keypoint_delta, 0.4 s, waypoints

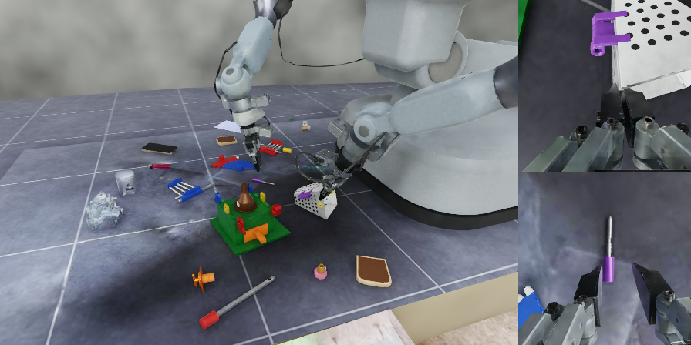R -1 518 996, 23 97 -10, -18 -6 -98, 28. L 183 514 793, -28 90 34, 72 -4 69, 3. Camera 584, 0 48 88, 100 0 0

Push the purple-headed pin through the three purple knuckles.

R490510504509498510497504503 L500500500497500497503500503
